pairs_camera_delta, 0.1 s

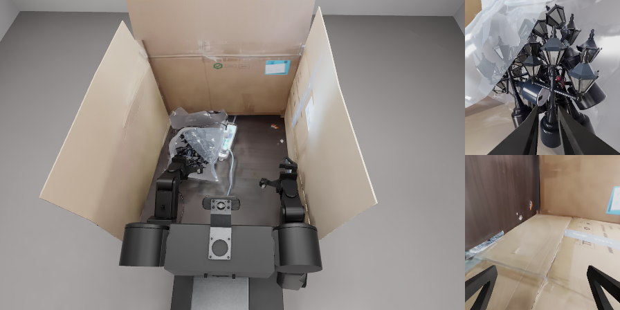R 213 54 1129, 4 -63 78, 0 -78 -63, 99. L -215 28 1288, 17 -37 91, 2 93 37, 21. Camera 1207, -1 -49 -87

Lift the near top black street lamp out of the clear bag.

L: position x=-3 y=+2 z=+13 rotation rx=-0.9 ry=+0.2 rz=+0.0 grip=+1
